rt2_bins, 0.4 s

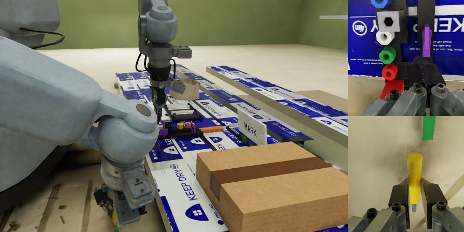R 239 -208 19, -24 40 -88, -86 -50 1, 13. L 332 78 139, -5 14 -99, 24 -96 -15, 0. Camera 379 -722 448, 1 94 -34, 100 -1 0

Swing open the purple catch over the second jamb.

0 128 131 166 129 115 140 255 153 136 126 123 126 129 255
